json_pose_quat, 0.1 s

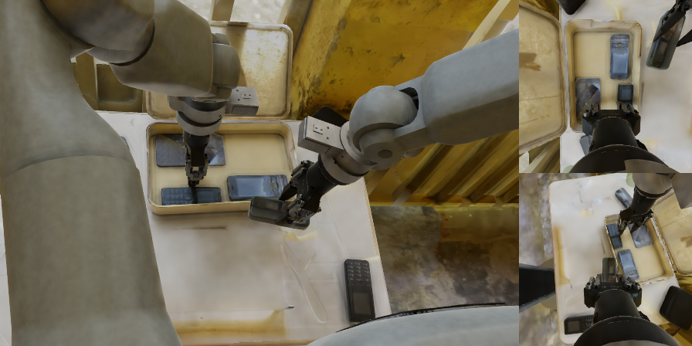R 399 -41 77, 7 27 -96, 97 -25 0, 43. L 514 106 17, 0 0 -100, -100 -1 0, 48. Camera 5 206 861, 50 -23 -83, -13 -97 19
{"right": {"position": [0.399, -0.041, 0.077], "rotation": [0.085, -0.781, -0.608, -0.109], "gripper": 0.043}, "left": {"position": [0.514, 0.106, 0.017], "rotation": [0.002, 0.712, -0.702, 0.000], "gripper": 0.048}}

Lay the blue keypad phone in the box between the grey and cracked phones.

{"right": {"gripper": 0.031}, "left": {"rotation": [0.002, 0.712, -0.702, -0.001], "gripper": 0.049}}
